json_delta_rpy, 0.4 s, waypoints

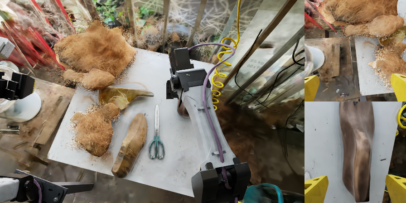R 486 -94 109, 36 -8 -93, 24 -95 18, 74. L 282 353 308, 49 0 -87, 0 -100 0, 94. Camera 158 -73 762, 36 12 -93, 31 -95 0

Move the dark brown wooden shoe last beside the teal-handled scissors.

{"right": {"position": {"x": 10.4, "y": -2.9, "z": 1.3}, "rotation": {"roll": 1.6, "pitch": 0.1, "yaw": 0.9}}, "left": {"position": {"x": -0.1, "y": 0.0, "z": 0.1}}}
